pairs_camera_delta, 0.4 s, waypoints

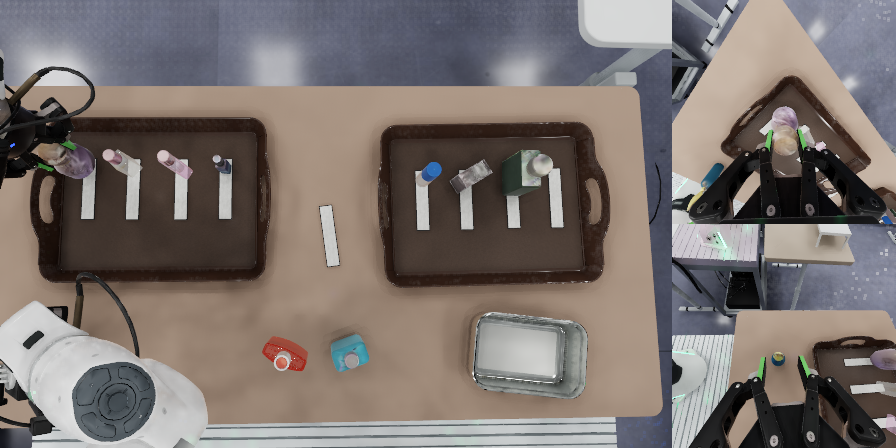R -429 184 684, -71 8 70, 0 -99 11, 57. L -434 -110 745, -4 10 99, 71 -70 10, 42. Camera 854, 3 -10 -99

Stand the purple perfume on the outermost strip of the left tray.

R: position x=-17 y=+6 z=+1 rotation rx=+0.0 ry=-0.5 rz=+0.1 grip=+1 | L: position x=+0 y=+0 z=+0 rotation rx=+0.0 ry=+0.0 rz=+0.1 grip=-41
